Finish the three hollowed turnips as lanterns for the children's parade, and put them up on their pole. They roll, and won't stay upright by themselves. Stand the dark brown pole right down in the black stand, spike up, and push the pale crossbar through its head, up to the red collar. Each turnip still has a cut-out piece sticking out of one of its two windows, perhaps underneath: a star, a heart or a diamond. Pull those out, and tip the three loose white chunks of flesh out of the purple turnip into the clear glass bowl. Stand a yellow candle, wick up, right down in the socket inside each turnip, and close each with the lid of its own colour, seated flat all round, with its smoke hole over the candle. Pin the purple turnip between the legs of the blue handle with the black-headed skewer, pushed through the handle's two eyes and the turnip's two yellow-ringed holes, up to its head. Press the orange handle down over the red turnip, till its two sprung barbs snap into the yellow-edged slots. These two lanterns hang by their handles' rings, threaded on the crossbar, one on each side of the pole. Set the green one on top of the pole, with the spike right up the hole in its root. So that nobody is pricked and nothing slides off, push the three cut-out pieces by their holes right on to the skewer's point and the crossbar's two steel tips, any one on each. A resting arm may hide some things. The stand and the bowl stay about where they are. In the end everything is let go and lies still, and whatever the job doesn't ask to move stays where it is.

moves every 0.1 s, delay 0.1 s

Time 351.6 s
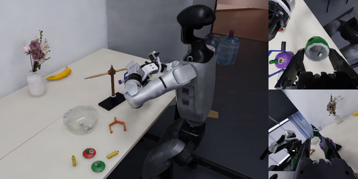C531 R505630532411477460455564563029e586639530 L519644504543578545544525414060e499614437

R502499504 L509509493499511506490
R502499504 L509510492499511506490
R502499503 L506507494500507504490
R501500502 L506506495500506503490
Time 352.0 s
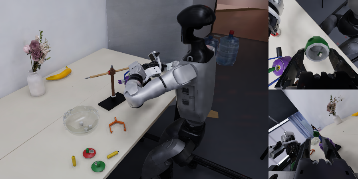C531 R505630532411476461455563563029e586639530 L522647502542582539532527409060e499614437

L506506495499507503490
L507507494499508504490
L508507494499508504490
L508506495499507504490
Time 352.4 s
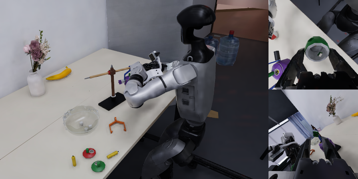C531 R505630532411476461455563563029e586639530 L523648500541584536524528407060e499614437

L505505497499505502490
L504503498
L503502499
L502502499
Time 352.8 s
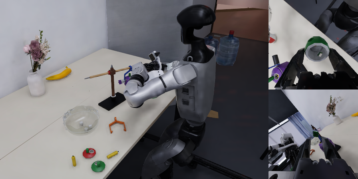C531 R505630533411476461455563563029e587639530 L524649499540585533518528406060e499614438

L502502499
L502501499
L502501499
L502501499
L502501499
L502502499
L502501500
L502501500
L502501499
L501501499
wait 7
R508502498506495502507
R516504496511490504507
R520509493516487504511
R520510490517486504508
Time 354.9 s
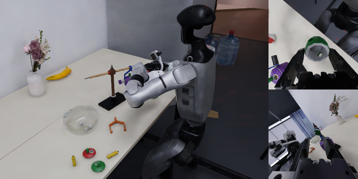C531 R509630532415476453449557564037e588637532 L524649499541585533517528406060e499614438

R519511488517485503512
R519512487517485502508
R517513485517485501511
R516513484517485501508
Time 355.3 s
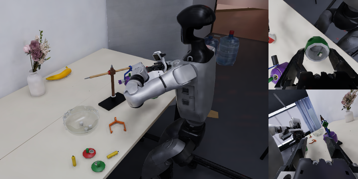C531 R516633528426484435435542564051e589635535 L524650499541585533517528406060e499614438

R515514482517485499512
R515515481517485498509
R514515478517484498511
R513516477517484498507
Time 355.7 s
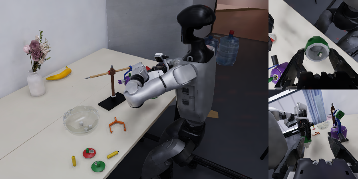C531 R522638522438498421425530558066e590632537 L524650499541585533517528406060e499614438

R511515478517485497506e501489510
R509514480515487497500e501488511
R507511483512490498500
R505509485508492498500
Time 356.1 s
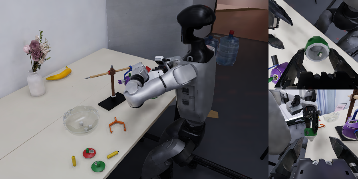C531 R526642515453515413416523549074e590629540 L524650499541585533517528406060e499614438

R504508489507494498500
R503507492507495498500
R502506493506496499500
R502506494506496499500
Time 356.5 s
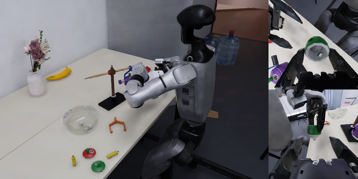C531 R528644511460522411413521544074e590628541 L524650499541585533517528406060e499614438

R502506494506497499500e499492507
R502506495506497498500e499491507
R501502496503498499500
R499500496
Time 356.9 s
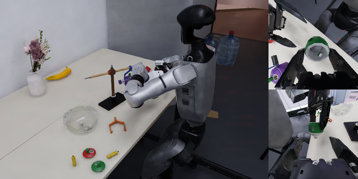C531 R529647509464528411411520542074e590626543 L524650499541585533517528406060e499614438

hold
hold
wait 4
R495503493499501500500
R490507486498501499500
